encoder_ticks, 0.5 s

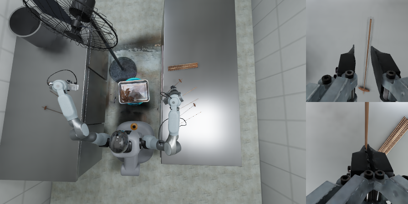R joints -61 -55 43 74 35 30 -71, 522 -434 913, 56 -11 -82, 72 56 41, 2. L joints 76 76 -16 -56 -66 -25 82, 509 500 894, 25 31 -92, -97 14 -22, 18. Camera 238 -254 2109, 11 1 -99, 3 -100 0
1356,1426,2543,2895,2449,2384,1239,2,2909,2915,1861,1410,1294,1765,2983,18

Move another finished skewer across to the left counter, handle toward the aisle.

1355,1403,2554,2875,2597,2368,1210,0,2844,2912,1825,1352,1231,1782,2987,22
